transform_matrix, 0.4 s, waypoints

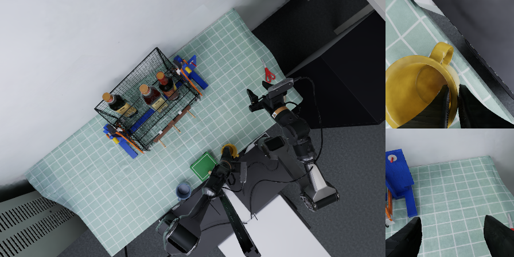R 244 -344 288, 79 -16 -59, -20 -98 0, 59. L 65 -111 68, -6 -33 -94, -76 62 -17, 7. Camera 252 -44 1085, 3 -2 -100, -63 -78 0
right matrix: 0.574 -0.201 0.794 0.244 -0.117 -0.980 -0.163 -0.344 0.810 0.001 -0.586 0.288; gripper: 0.059
left matrix: -0.643 -0.764 -0.061 0.065 -0.710 0.624 -0.327 -0.111 0.288 -0.167 -0.943 0.068; gripper: 0.007

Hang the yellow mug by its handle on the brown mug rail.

right matrix: 0.575 -0.202 0.793 0.244 -0.119 -0.979 -0.163 -0.344 0.810 0.000 -0.587 0.288; gripper: 0.060
left matrix: -0.645 -0.762 -0.053 0.066 -0.702 0.619 -0.352 -0.115 0.301 -0.190 -0.934 0.102; gripper: 0.000
